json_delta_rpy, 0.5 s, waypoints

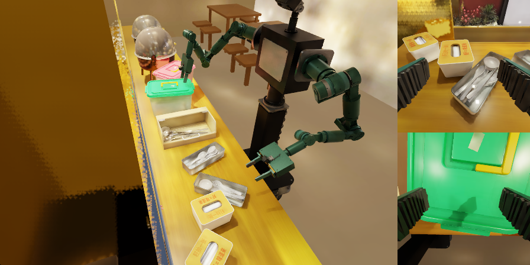R 449 -437 275, 26 5 -97, -1 -100 -5, 80. L 352 475 213, 92 2 -40, 1 -100 -1, 80. Camera 802 1058 1012, -23 -74 -63, -95 30 0

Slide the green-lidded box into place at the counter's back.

{"right": {"position": {"x": -16.4, "y": 4.1, "z": 1.0}, "rotation": {"roll": 0.6, "pitch": 1.5, "yaw": -1.2}}, "left": {"position": {"x": -0.7, "y": 0.2, "z": -0.6}}}
